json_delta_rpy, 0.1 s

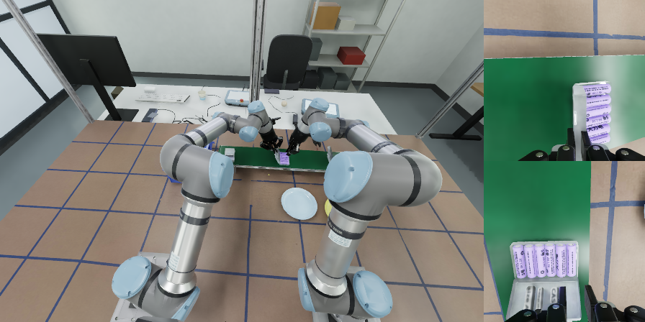R 631 -191 170, 1 24 -97, -100 2 0, 21. L 671 -128 133, -1 -43 -90, -2 -90 43, 9. Camera -115 29 936, 66 3 -75, 6 -100 2

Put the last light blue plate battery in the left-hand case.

{"right": {"position": {"x": 1.8, "y": -5.2, "z": -0.4}, "rotation": {"roll": -0.3, "pitch": -0.1, "yaw": -0.2}}, "left": {"grip": 0.00}}
